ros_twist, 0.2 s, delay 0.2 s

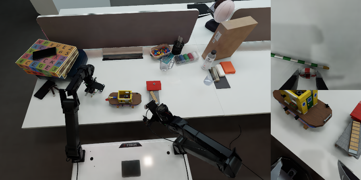R 209 -140 121, 59 44 -68, 59 -81 -1, 87. L 439 251 24, -9 3 -100, -94 34 9, 25. Camera -124 -36 981, 50 -3 -87, -7 -100 -1

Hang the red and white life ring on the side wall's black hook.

right_twist: {linear: {x: 0.000, y: 0.000, z: 0.000}, angular: {x: 0.00, y: 0.00, z: 0.00}}
right_gripper: {position: 0.088}
left_twist: {linear: {x: -0.002, y: 0.000, z: 0.005}, angular: {x: 0.00, y: 0.02, z: 0.00}}
left_gripper: {position: 0.014}
